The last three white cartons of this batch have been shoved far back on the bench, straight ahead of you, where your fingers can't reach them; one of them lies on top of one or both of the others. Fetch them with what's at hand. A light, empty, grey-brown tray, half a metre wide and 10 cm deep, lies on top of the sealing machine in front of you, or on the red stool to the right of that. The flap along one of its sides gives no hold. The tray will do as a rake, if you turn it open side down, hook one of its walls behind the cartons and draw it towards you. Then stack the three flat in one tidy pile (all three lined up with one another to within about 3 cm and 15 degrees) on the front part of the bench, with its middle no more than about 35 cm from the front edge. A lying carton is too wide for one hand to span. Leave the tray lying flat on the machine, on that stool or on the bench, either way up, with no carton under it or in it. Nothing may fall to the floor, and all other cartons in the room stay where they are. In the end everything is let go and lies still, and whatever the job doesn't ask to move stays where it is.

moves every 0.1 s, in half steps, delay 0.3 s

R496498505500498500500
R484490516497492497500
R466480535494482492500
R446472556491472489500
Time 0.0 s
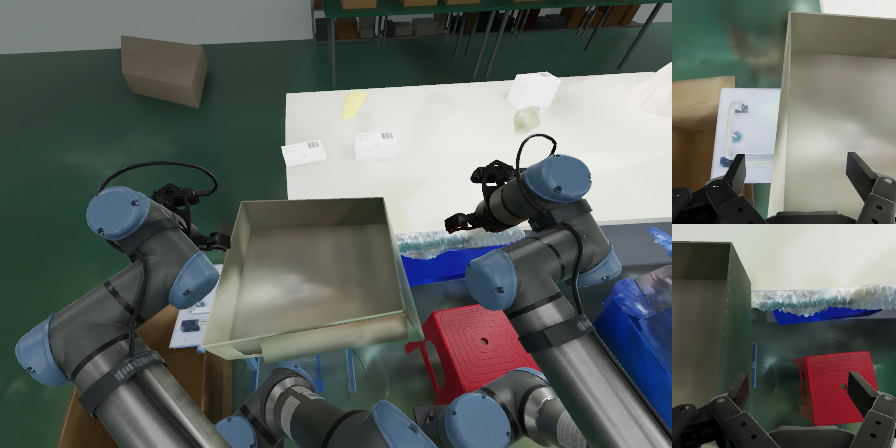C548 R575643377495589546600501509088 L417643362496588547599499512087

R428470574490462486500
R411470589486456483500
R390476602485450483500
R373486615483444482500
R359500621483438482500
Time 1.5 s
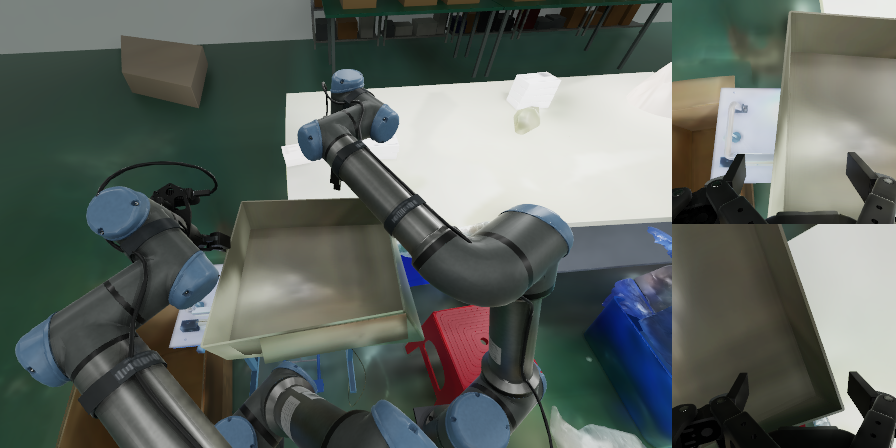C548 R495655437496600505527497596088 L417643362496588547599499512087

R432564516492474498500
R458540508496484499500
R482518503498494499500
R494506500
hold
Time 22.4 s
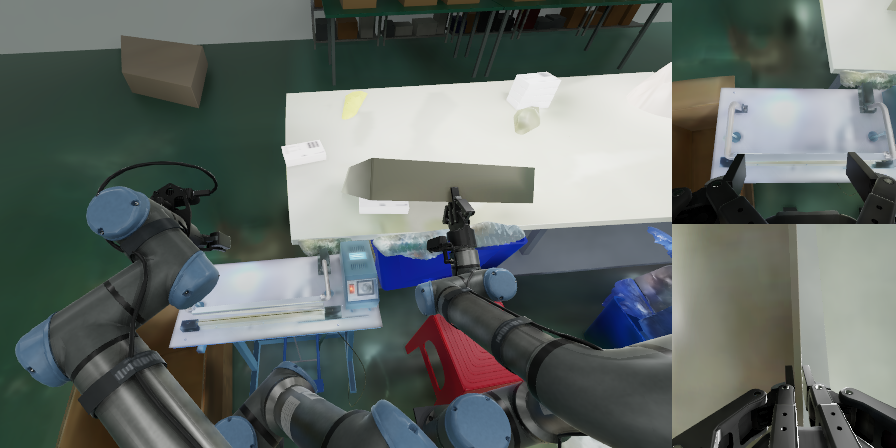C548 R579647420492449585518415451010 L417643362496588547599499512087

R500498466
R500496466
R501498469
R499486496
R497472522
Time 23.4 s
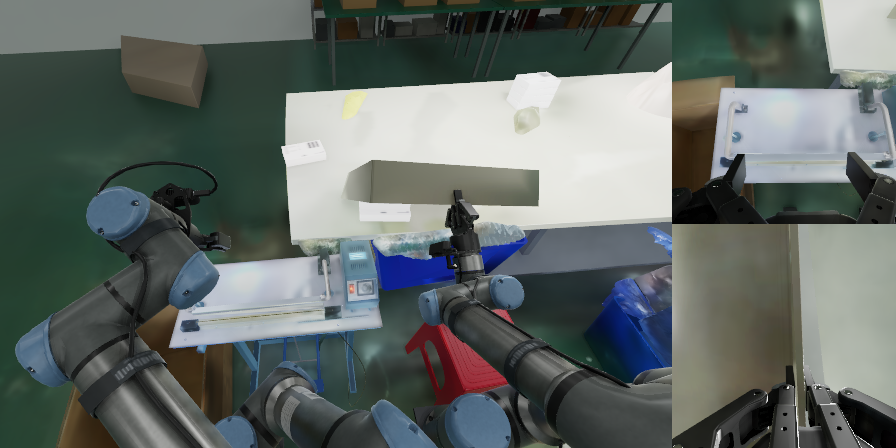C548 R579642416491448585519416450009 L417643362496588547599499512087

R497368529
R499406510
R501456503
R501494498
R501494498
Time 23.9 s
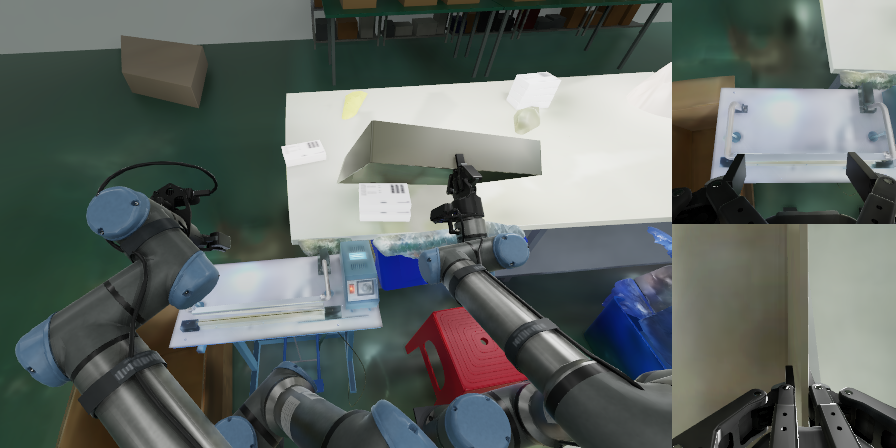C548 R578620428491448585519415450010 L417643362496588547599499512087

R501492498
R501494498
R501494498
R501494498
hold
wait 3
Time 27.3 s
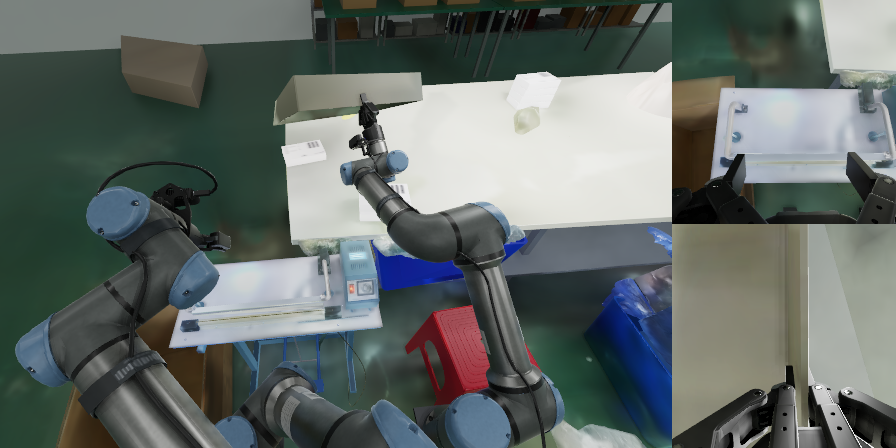C548 R517626526472430565533429438009 L417643362496588547599499512087

R499506502
R499506502
hold
R497504501
R498504499
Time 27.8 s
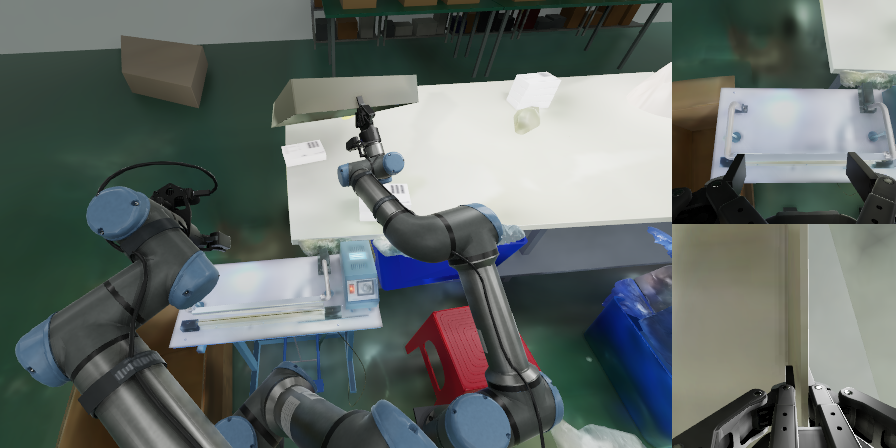C548 R514628528471430565533429438009 L417643362496588547599499512087

hold
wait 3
R496518513494498498491
R489564541475498492492
R485608560458498487491
R490606551458500487492
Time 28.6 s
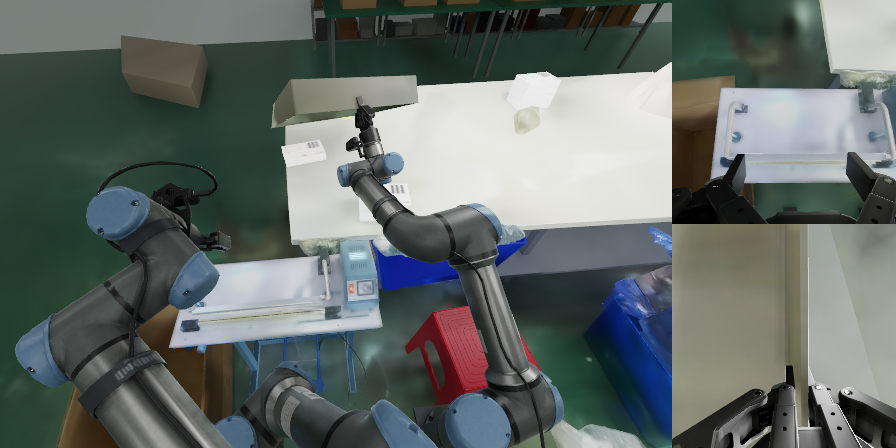C548 R514629528471430566533428438010 L417643362496588547599499512087

R497556524479500493492
R500520506492500498492
R501512503
R501512503
R501510503
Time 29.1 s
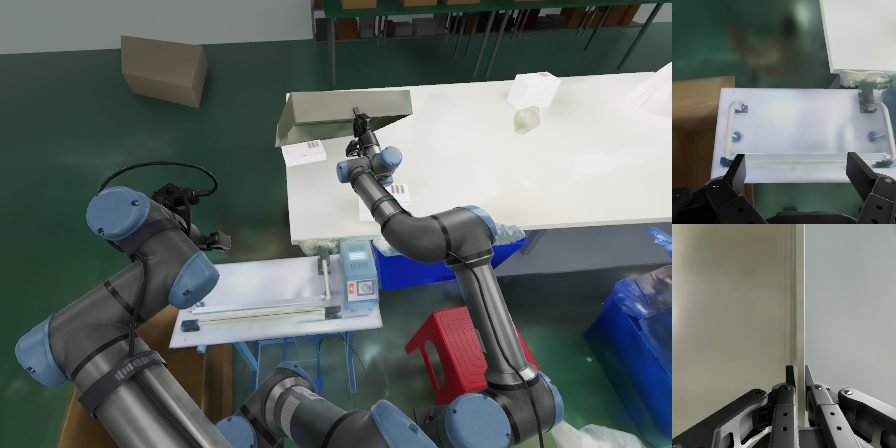C548 R512644537467448579528415455009 L417643362496588547599499511087

R501510503
R501510503
R499508502
R499508502
R503508490
R507506479
R510500469
R508488467
R508488467
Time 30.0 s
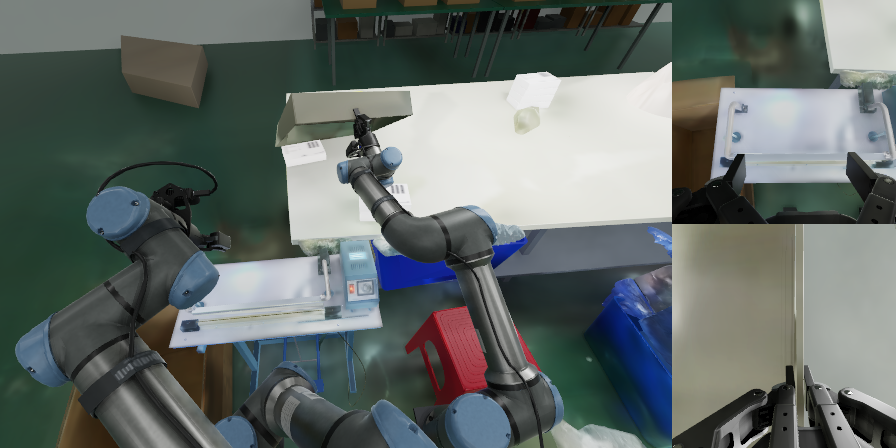C548 R512646536466449579527414456009 L417643362496588547599499511087

R508490467
R508492467
R508492467
R508492467
R508494467
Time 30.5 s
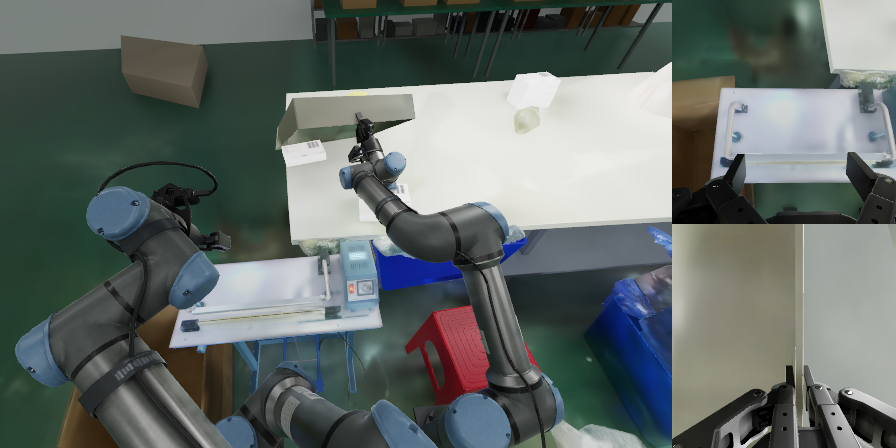C548 R514646529466450579527414457009 L417643362496588547599499511087

R509494465
R507492471
R507492471
R505492470
R506492466
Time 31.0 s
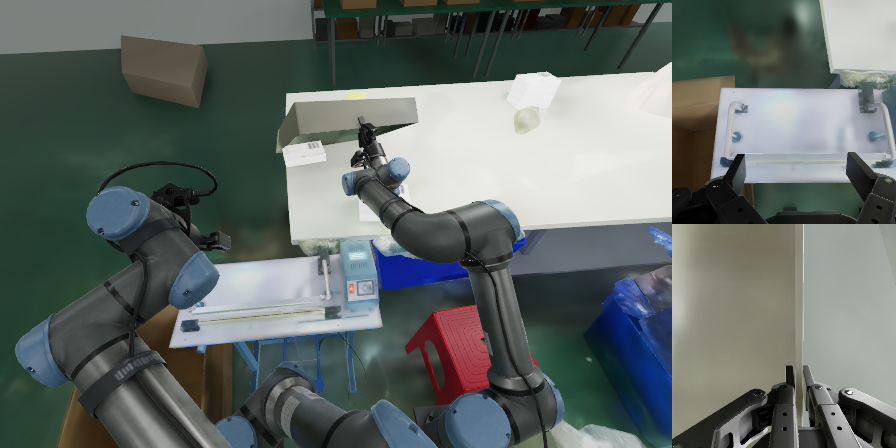C548 R516646522466450580527414457009 L417643362496588547599499511087

R506492466
R506492466
R506492466
R506492466
R507492471
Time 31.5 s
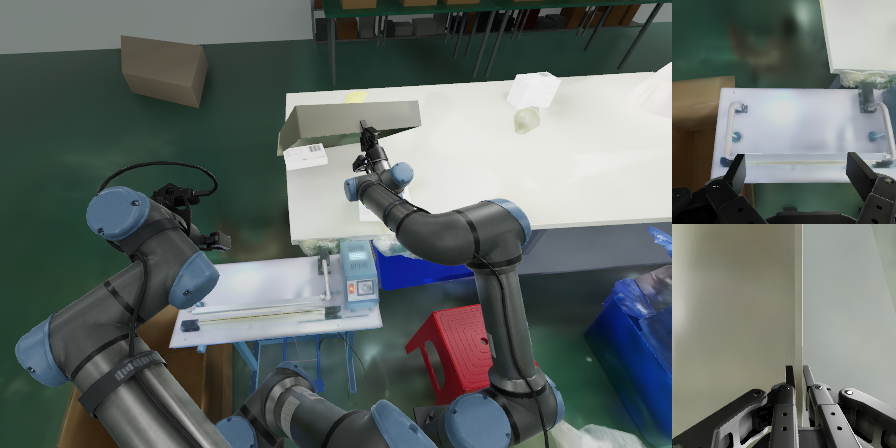C548 R518646515466450579527414457010 L417643362496588547599499511087

R507492471
R505494470
R506494466502502501491
R506494466
R506492466
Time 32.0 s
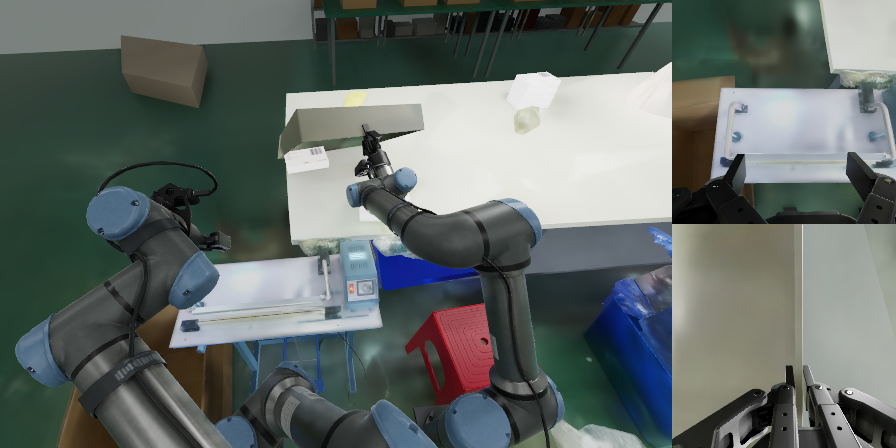C548 R520646509466450579527414457010 L417643362496588547599499511087

R506492466
R506492466
R507492471
R507492473
R505494470
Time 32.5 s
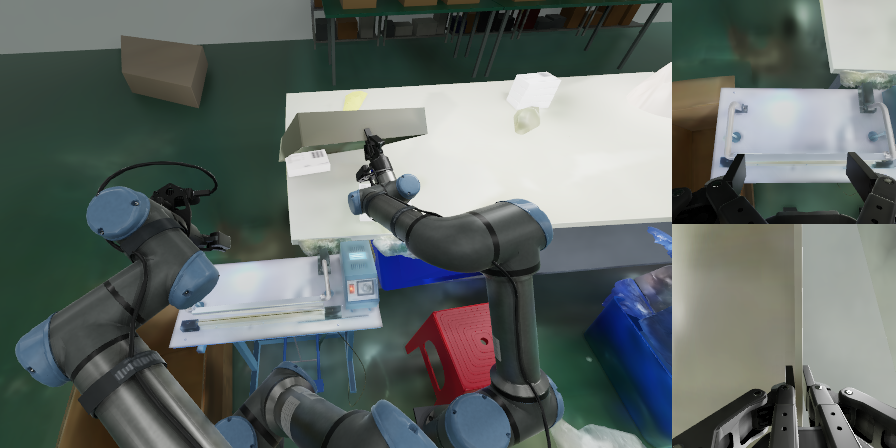C548 R521646501467449580527414456010 L417643362496588547599499511087

R506494466
R507492464502502501491
R506492466
R506492466
R506494466
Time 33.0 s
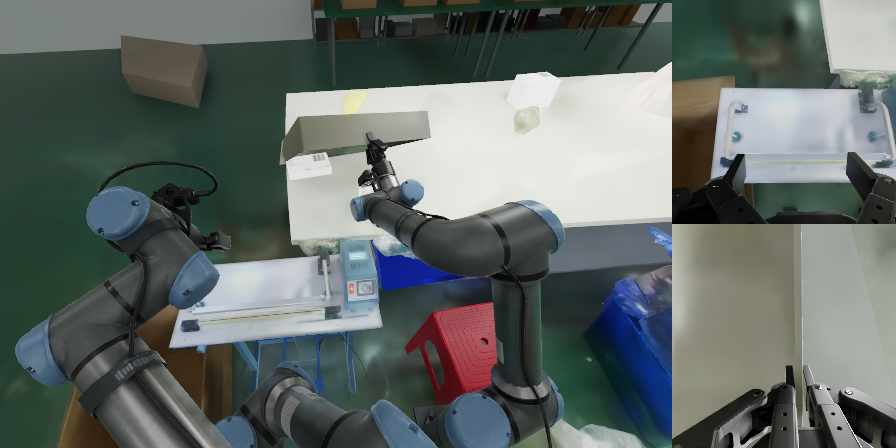C548 R523646495467449580527414456010 L417643362496588547599499511087

R505494470
R505494472
R505492470
R506492466
R506494466
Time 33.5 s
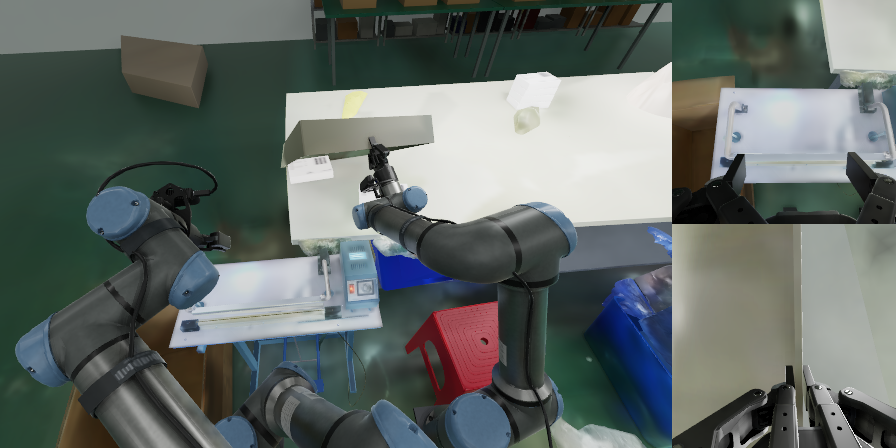C548 R524646488468449580527414456009 L417643362496588547599499511087

R506494466502502501492
R506494466
R506494466
R507494471
R507494471
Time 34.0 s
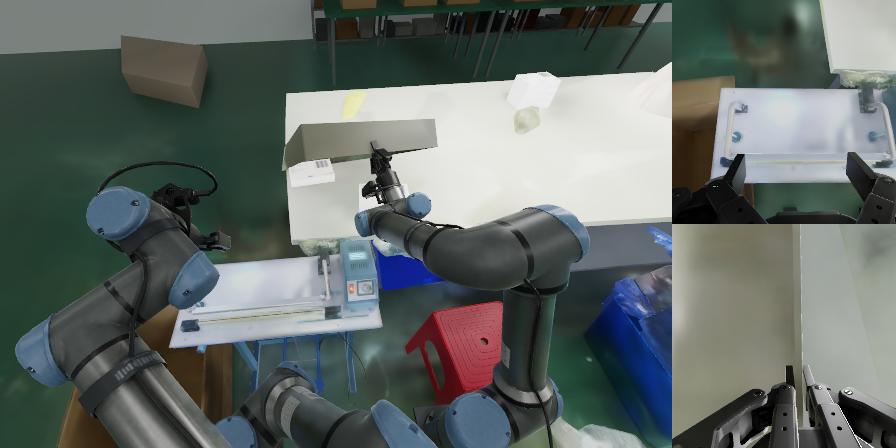C548 R525646481468449580526414455009 L417643362496588547599499511087

R508494469
R506494466
R506494466500502500492
R506494466
R506494466
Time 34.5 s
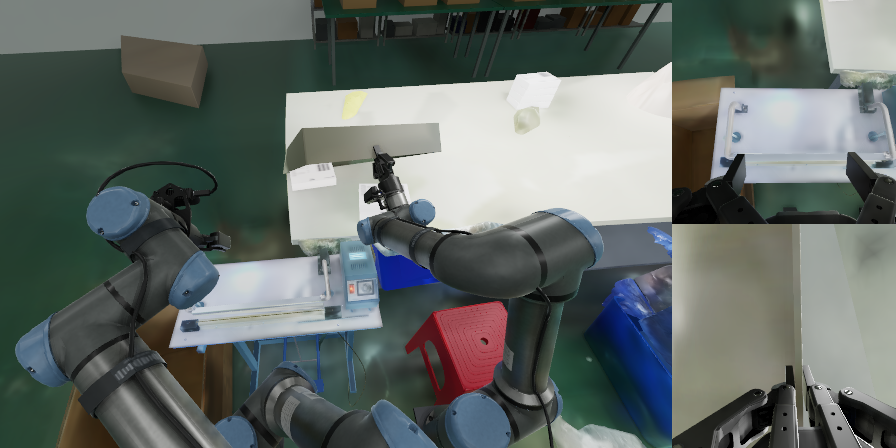C548 R527646474469449580526415455009 L417643362496588547599499511087

R506494466
R505494472
R507494473
R507496471
R506496466502502501491
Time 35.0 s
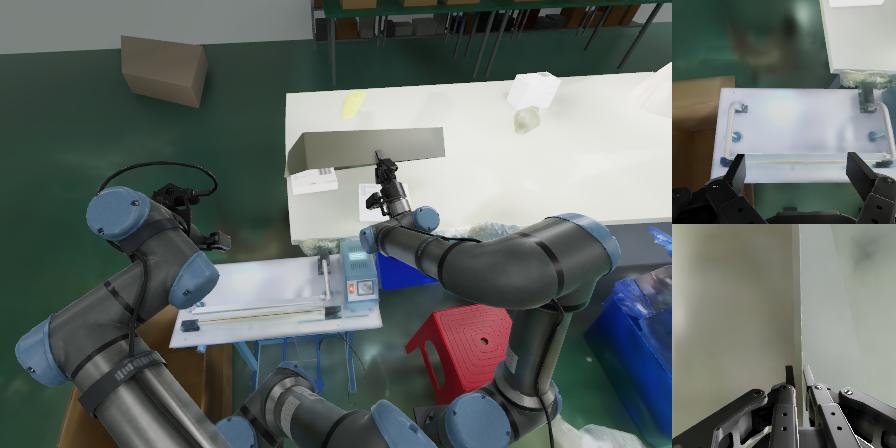C548 R529646467469449580526414455010 L417643362496588547599499512087

R506496466
R506494466
R509494465
R506494466
R507496473
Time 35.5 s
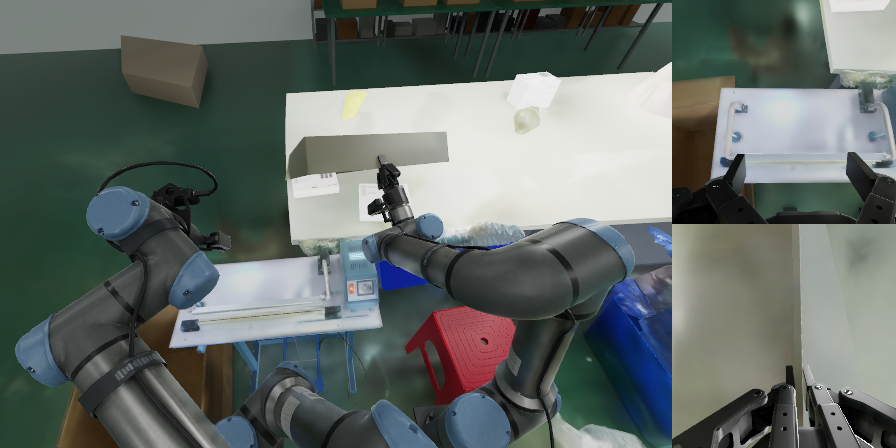C548 R530646460470449580525415455010 L417643362496588547599499512087

R505496472
R506496468
R507494464
R508496467502502501491
R508496467
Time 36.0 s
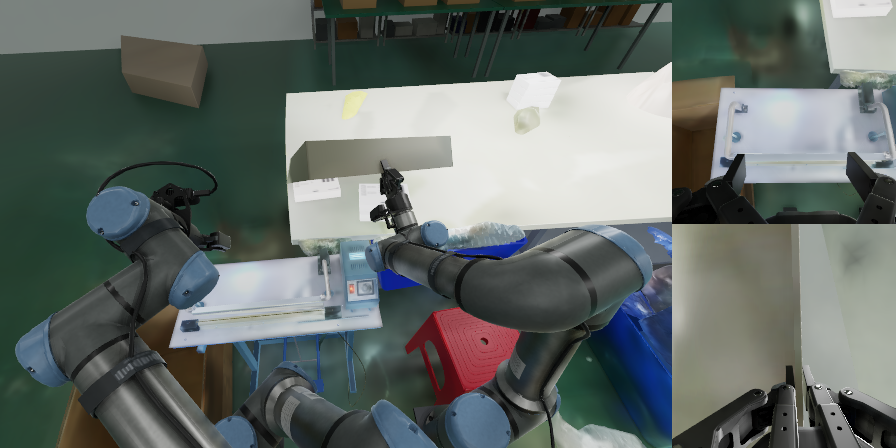C548 R531646453470449580525415455009 L417643362496588547599499512087

R506496466
R506494466
R505496472
R507496473
R505496470
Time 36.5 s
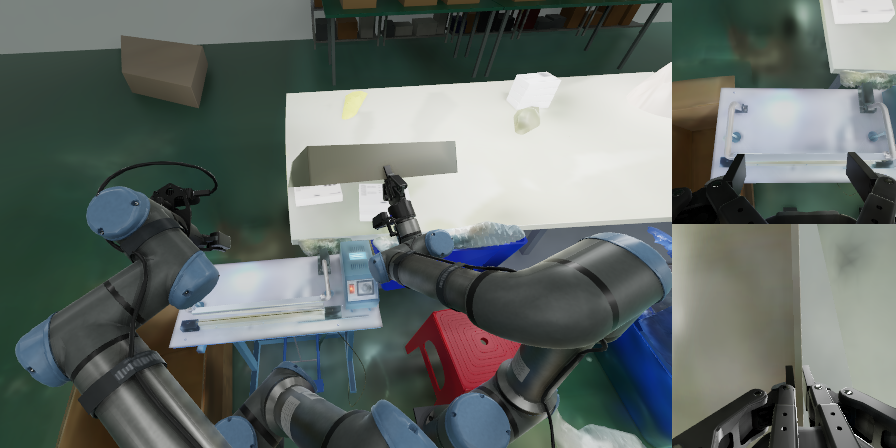C548 R533646446471448580525415454009 L417643362496588547599499512087

R506496466500502500492
R506496466
R506498466
R506498466
R506498466
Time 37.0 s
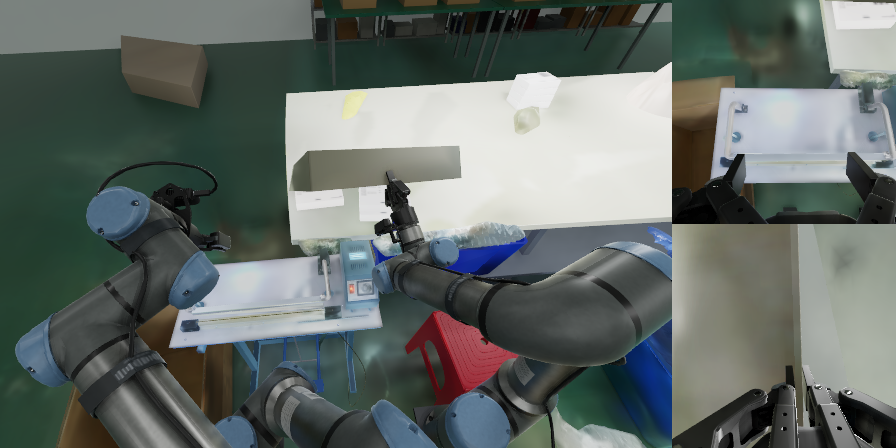C548 R534646439471448581525415454009 L417643362496588547599499512087

R507496471502502501491
R505498472
R505498470
R505498466
R506498466
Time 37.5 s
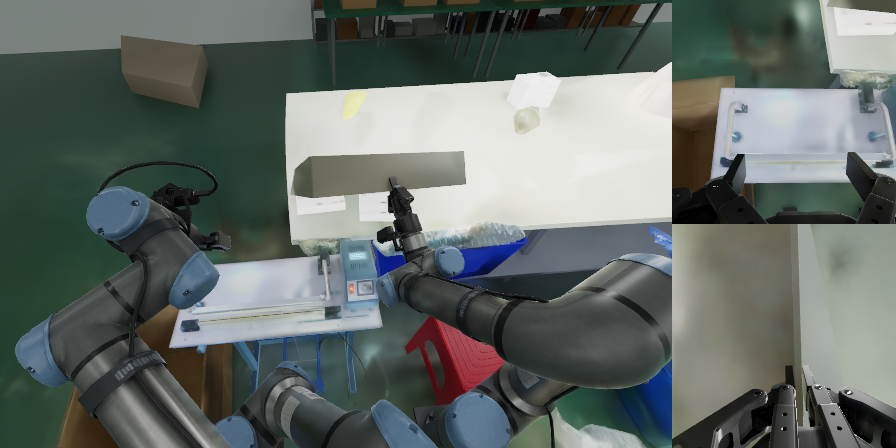C548 R536646432472448581524415454010 L417643362496588547599499512087

R505498466502502501491
R506498466
R505498466
R505498472
R505498472502502501492
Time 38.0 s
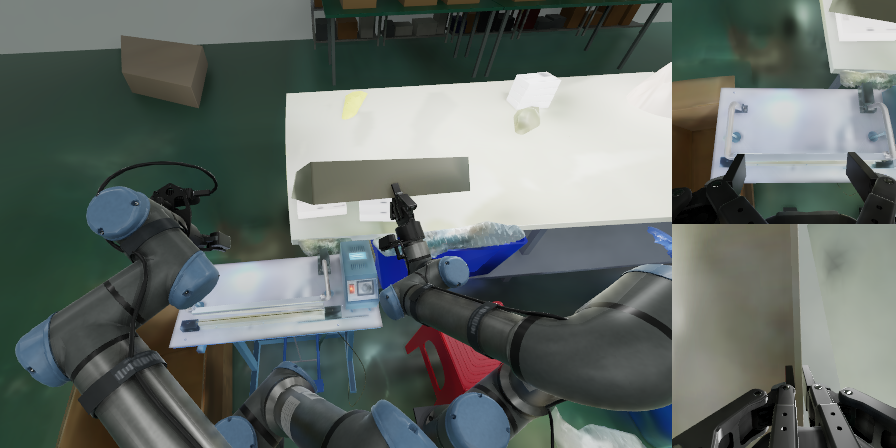C548 R537647425473448581524415453009 L417643362496588547599499512087

R505500470
R506500466
R505500466
R505498466502502501492
R504498468
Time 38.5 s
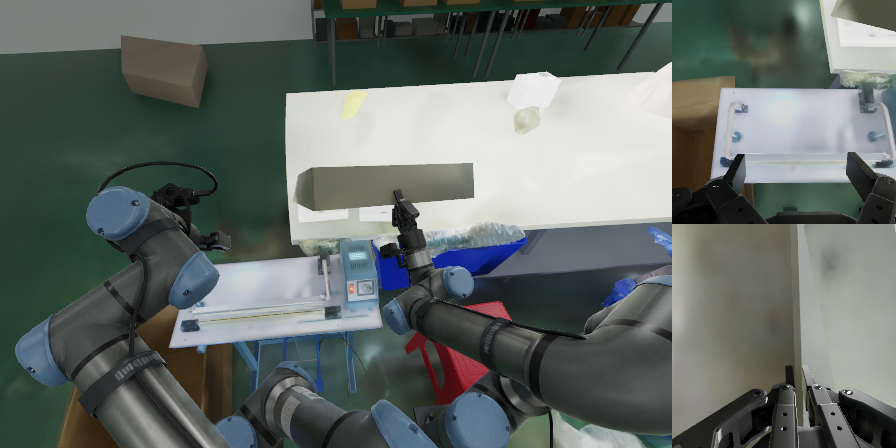C548 R538647418474447581524415452009 L417643362496588547599499512087

R506500468
R505500472
R505500470502502501492
R505498470
R505498466
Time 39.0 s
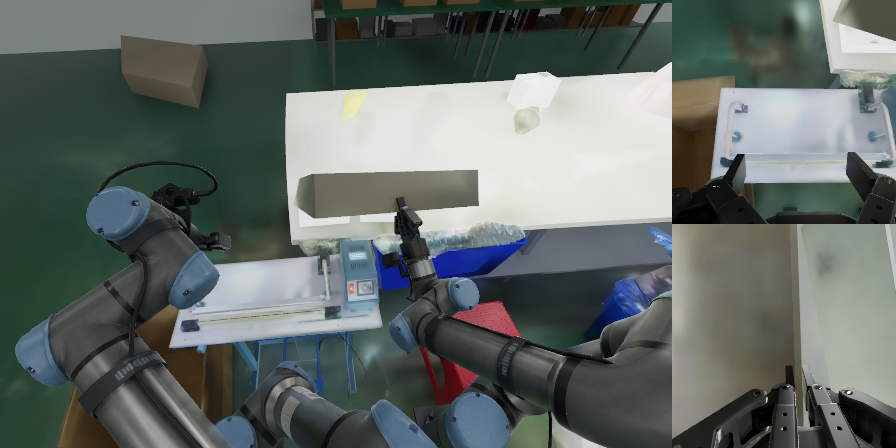C548 R539648411474447581523416452009 L417643362496588547599499512087

R503498470
R501488496
R498476525
R496454553
R495446563
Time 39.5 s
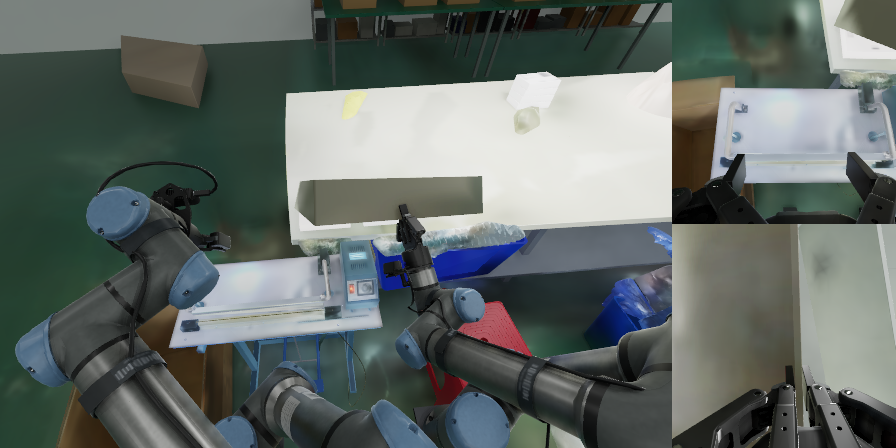C548 R540648405475446581523416451009 L417643362496588547599499512087

R496424566
R495406561
R497382543
R497372529
R499414510
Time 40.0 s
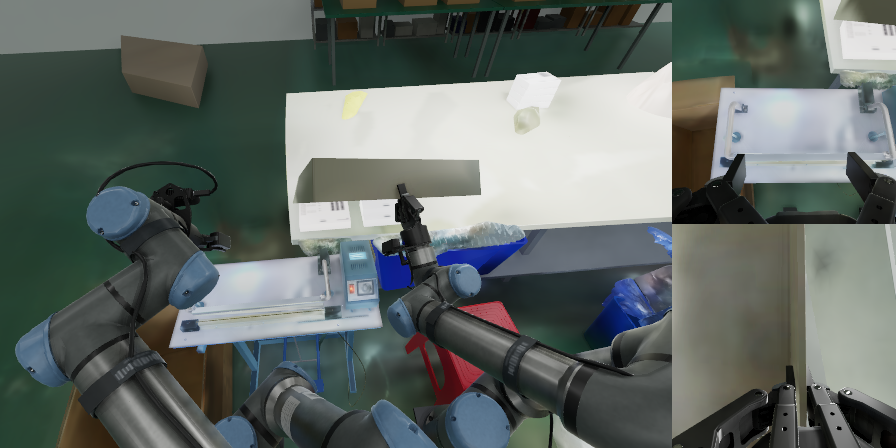C548 R539636417475446581523416451009 L417643362496588547599499512087

R501460504
hold
R503496499
R501496498
R501496498
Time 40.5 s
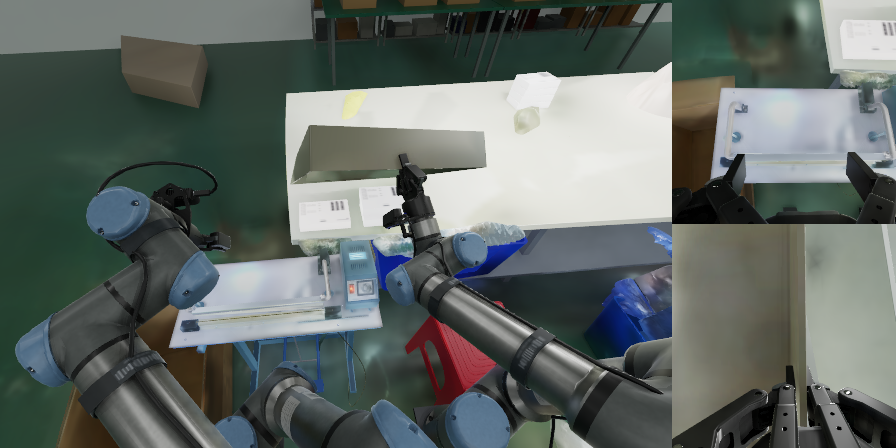C548 R538618422475446581523416451009 L417643362496588547599499512087

R501496498
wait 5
R505494491503506499492
R510490480504512499492
R511490478504514499492
R519476466509522499492
R528462452513532498492
R539448437518540497492
R538448434516540497492
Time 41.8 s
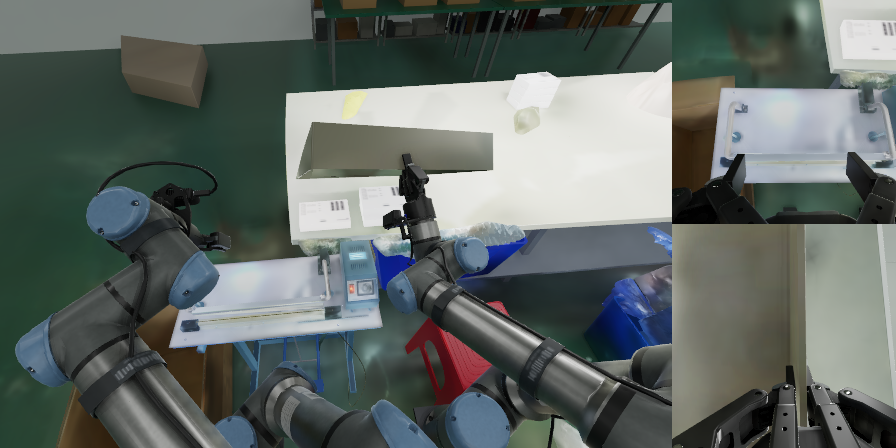C548 R540616419481444580519417447009 L417643362496588547599499512087

R543444432514540496492
R543444430513542498492
R551440430508542501492
R556440430506542502492
R569434434496542505492
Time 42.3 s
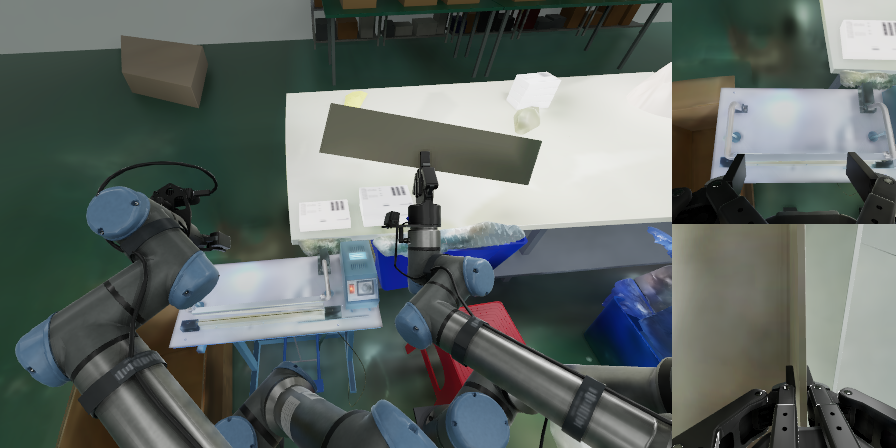C548 R549604404504434575499425434009 L417643362496588547599499511087

R579434437492540506492
R590430449482534511492
R595430459477528514492
R596432476469522518492
R593438485465516518492
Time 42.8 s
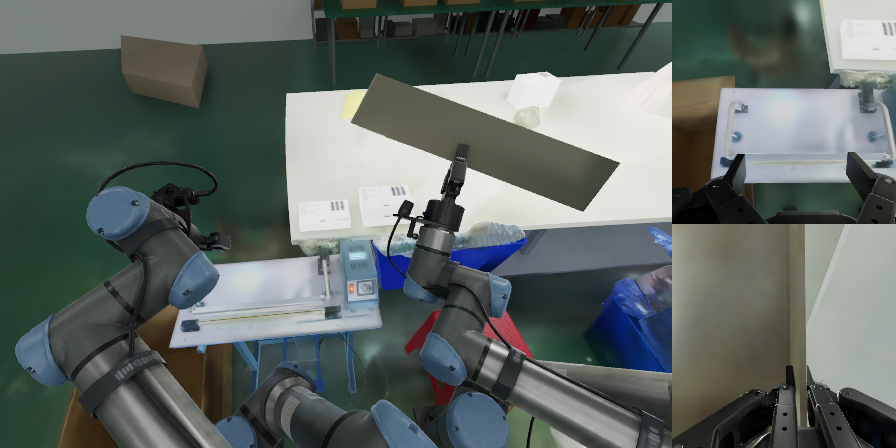C548 R564589389530435570479424438009 L417643362496588547599499511087

R581446496461508517492
R573454502461504517492
R558464508461502517492
R549470509461502517492
R535480509460502515492
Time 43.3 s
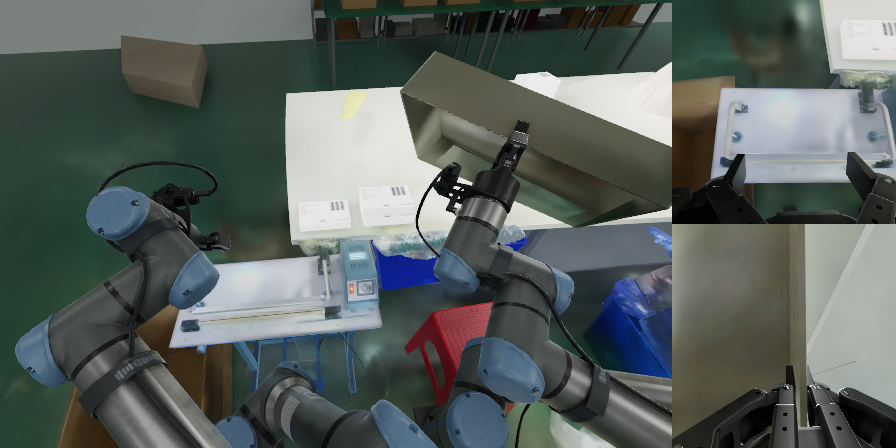C548 R585574384548460578484408463009 L417643362496588547599499511087

R531486508462502515492
R517494505474502511492
R515496500474502511492
R513500500469502511492
R516504495461504517492
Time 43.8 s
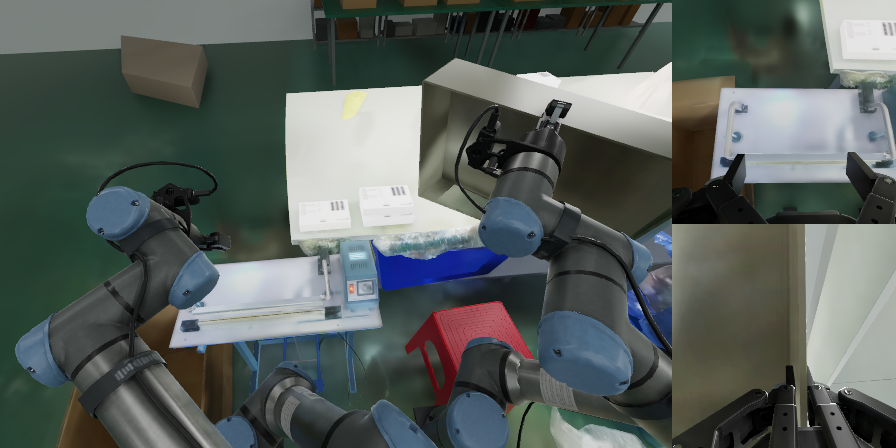C548 R596569386552492585497400493009 L417643362496588547599499511087

R513508492462506520492
R511514485462506520492
R509516484460506519492
R508520482460504519492
R506522481462502520492
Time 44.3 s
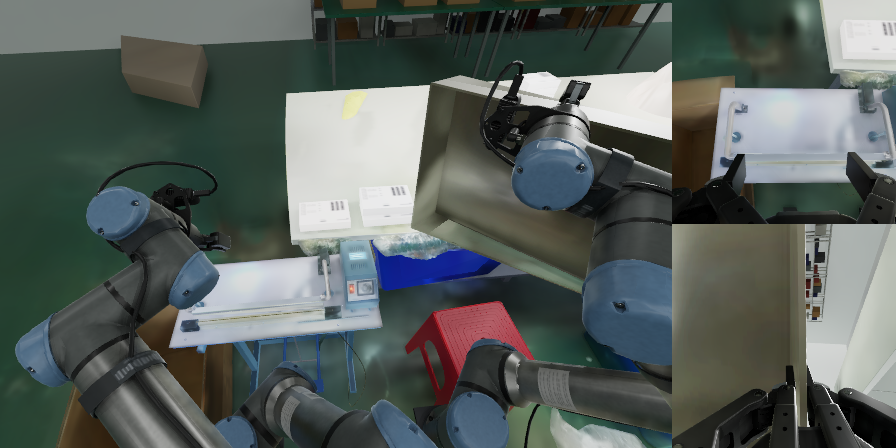C548 R599569384554521582510402519009 L417643362496588547599499511087

R507526479466498521492
R506528481466496521493
R506520487477496514492
R507520492479490512493
R511522491481486513493
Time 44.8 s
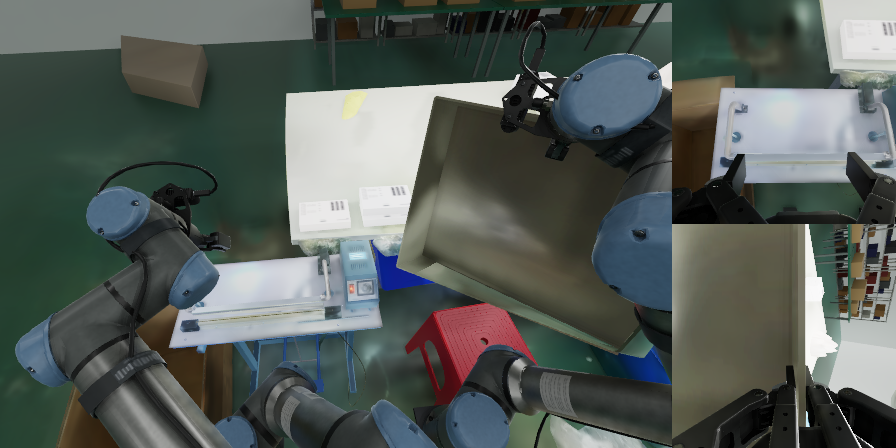C548 R602574380549552570526415546008 L417643362496588547599499511087

R511524491481484513493
R511524491483480514493
R514524490484474516493
R513520492488480511493
R510512488490476512492
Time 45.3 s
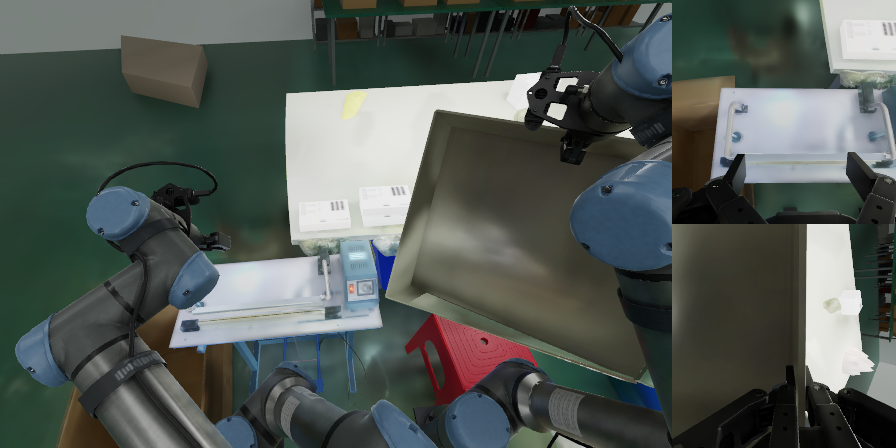C548 R604579377535568564529427561008 L417643362496588547599499511087

R511506487492470512493
R519498481494466513492
R517490480498472508493
R517484480498476506493
R514488483499482504493
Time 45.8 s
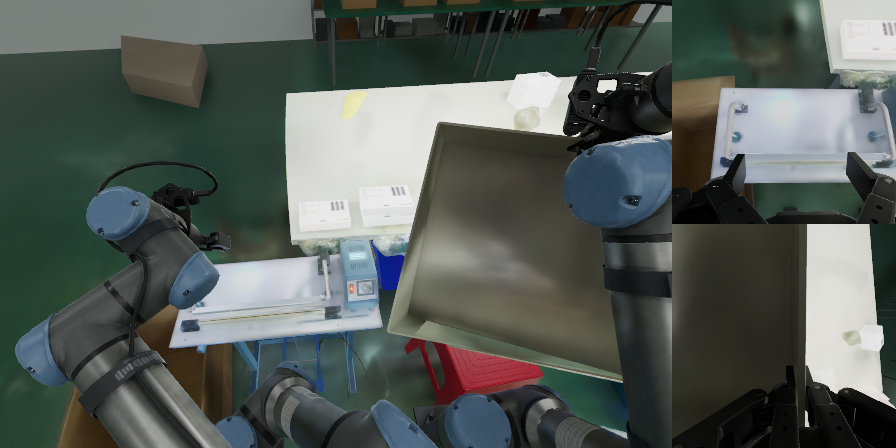C548 R607581374514576563522435573008 L417643362496588547599499511087

R525472466503476505493
R538452445507468504493
R544444441508470502492
R532458451504478501492
R516480476500492500492
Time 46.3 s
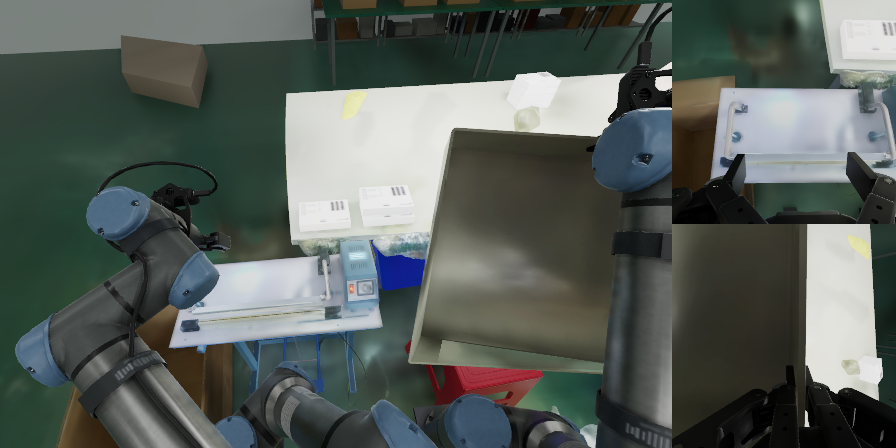C548 R611577368498576565510435576008 L417643362496588547599499511087

R507492492
hold
hold
hold
R510514516497500501492
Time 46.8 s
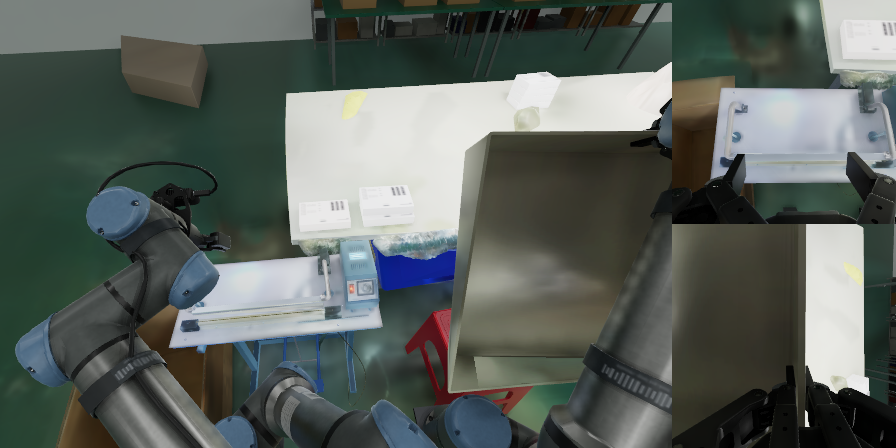C548 R617569360490574566502433575008 L417643362496588547599499511087

R534548557491500501493
R571602615482500503492
R603666665472502504493
R621730696465502506493
R579664628475502505493
R579704628473500504493
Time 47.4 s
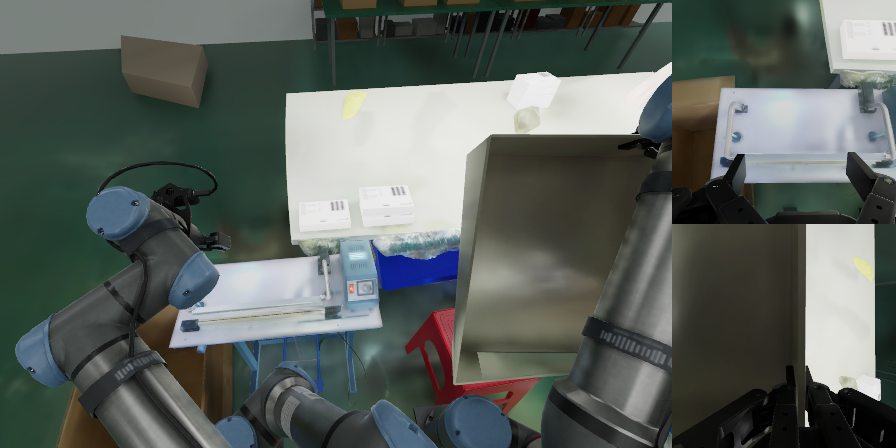C548 R625581373489579561503439579008 L417643362496588547599499511087

R585768636465500504492
R573738615470500503492
R558756590467498504492
R552806575463498503492
R543770562467498504492
